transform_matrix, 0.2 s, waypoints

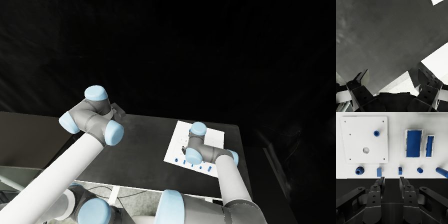R 335 -194 106, 0 0 -100, -27 -96 0, 27. L 336 247 307, 3 0 -100, -68 -74 -2, 85. Camera -127 -43 964, 70 1 -71, 3 -100 3
right matrix: 0.964 -0.267 -0.001 0.335 -0.267 -0.964 -0.004 -0.194 0.000 0.004 -1.000 0.106; gripper: 0.027
left matrix: 0.736 -0.676 0.026 0.336 -0.676 -0.737 0.003 0.247 0.017 -0.020 -1.000 0.307; gripper: 0.085

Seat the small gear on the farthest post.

right matrix: 0.964 -0.267 0.000 0.354 -0.267 -0.964 -0.005 -0.126 0.001 0.005 -1.000 0.087
left matrix: 0.736 -0.676 0.026 0.335 -0.676 -0.736 0.003 0.247 0.017 -0.020 -1.000 0.307
